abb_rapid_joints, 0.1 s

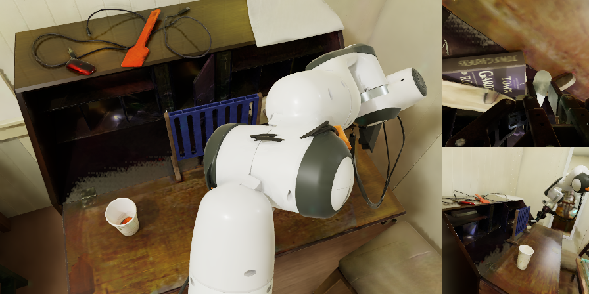R joints -25 41 -37 -90 60 105 -125, 503 -461 105, 40 39 -83, -68 74 1, 19. Camera -4 4 908, 55 -20 -81, -34 -94 0
MoveAbsJ [-24.6,41.3,-37.1,-89.6,59.8,104.8,-124.8], vmax, fine, tool0;
g_MoveTo 19.1;

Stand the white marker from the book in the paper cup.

MoveAbsJ [-24.7,37.7,-38.2,-93.4,56.2,103.4,-129.9], vmax, fine, tool0;
g_MoveTo 0.0;
